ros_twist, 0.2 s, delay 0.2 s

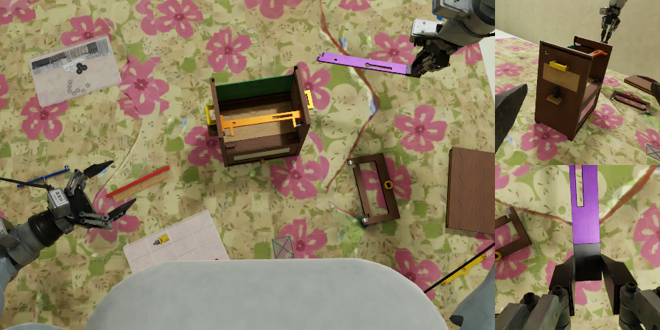R 572 -384 230, -1 21 -98, 97 -22 -5, 24. L 312 249 292, 55 -84 -3, -82 -54 20, 100. Camera 97 6 1200, 26 0 -97, -2 -100 0

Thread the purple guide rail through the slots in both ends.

right_twist: {linear: {x: 0.017, y: 0.030, z: 0.019}, angular: {x: 0.05, y: -0.05, z: 0.40}}
right_gripper: {position: 0.000}
left_twist: {linear: {x: 0.000, y: 0.000, z: 0.000}, angular: {x: 0.00, y: 0.00, z: 0.00}}
left_gripper: {position: 0.101}
